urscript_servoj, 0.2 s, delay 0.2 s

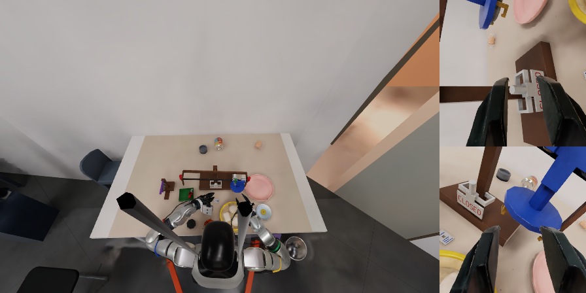R joints -10 -51 -3 -58 44 50 -6, 291 -103 178, 88 44 -19, 48 -79 39, 36. L joints -31 68 -27 -37 3 10 -26, 298 47 156, 60 -71 -37, -46 7 -88, 25. Camera -71 -6 1077, 63 2 -78, 3 -100 0
servoj([-0.1740, -0.8863, -0.0467, -1.0192, 0.7625, 0.8659, -0.0995]) # right
rq_move(145) # right
servoj([-0.5362, 1.1851, -0.4626, -0.6470, 0.0601, 0.1799, -0.4597]) # left
rq_move(179) # left

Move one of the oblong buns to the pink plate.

servoj([-0.4104, -1.1435, -0.0822, -0.9624, 1.0187, 1.0950, 0.0294]) # right
rq_move(121) # right
rq_move(176) # left
